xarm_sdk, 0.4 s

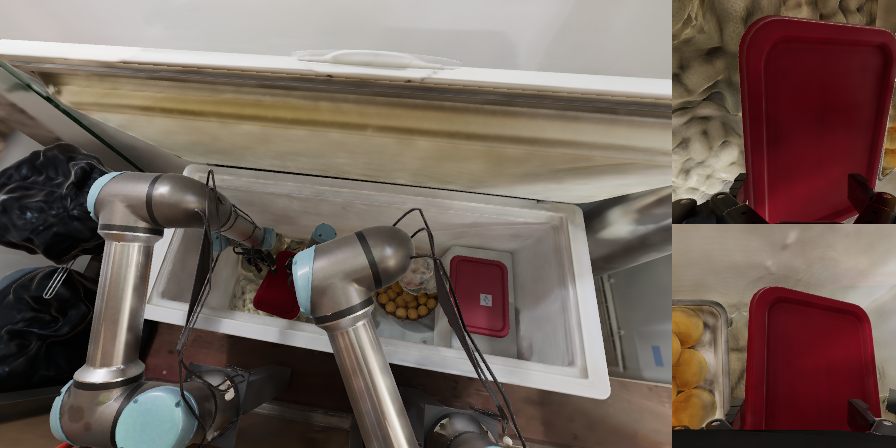R 389 210 284, -36 36 -86, 24 93 29, 88. L 404 349 260, -52 -41 -75, -6 -86 51, 87. Camera 182 -47 1456, 36 12 -92, 15 -99 -7
right.set_servo_cartesian([389.1, 209.7, 283.7, 161.4, -25.0, 173.3])
right.set_gripper_position(850)
left.set_servo_cartesian([404.5, 349.2, 260.1, 145.9, 25.1, -19.8])
left.set_gripper_position(847)

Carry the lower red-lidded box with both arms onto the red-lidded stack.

right.set_servo_cartesian([387.2, 214.2, 278.8, 161.4, -25.0, 173.3])
left.set_servo_cartesian([404.5, 350.1, 259.2, 145.1, 25.3, -20.6])
left.set_gripper_position(850)
